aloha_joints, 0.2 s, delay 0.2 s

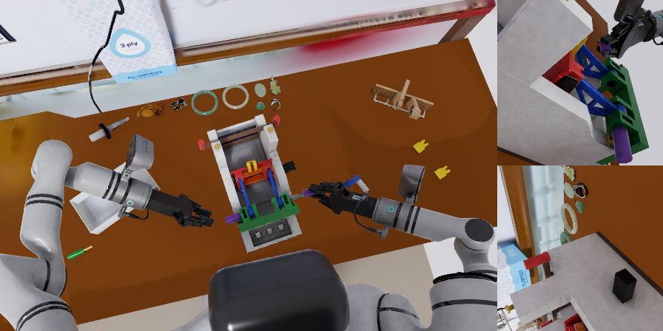R joints -26 102 -90 -88 111 71 7, 244 -176 115, 53 77 -36, -49 -6 -87, 16. L joints -43 -96 105 41 75 102 -121, 241 76 131, -42 -76 -50, -70 -8 71, 24. Camera 118 7 975, 25 -6 -97, -22 -97 0
[-0.745, -1.683, 1.825, 0.708, 1.310, 1.773, -2.105, 0.38, -0.457, 1.772, -1.568, -1.538, 1.933, 1.232, 0.115, 0.24]

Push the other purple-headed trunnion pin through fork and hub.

[-0.745, -1.683, 1.825, 0.708, 1.310, 1.773, -2.105, 0.38, -0.473, 1.791, -1.588, -1.572, 1.912, 1.209, 0.127, 0.00]
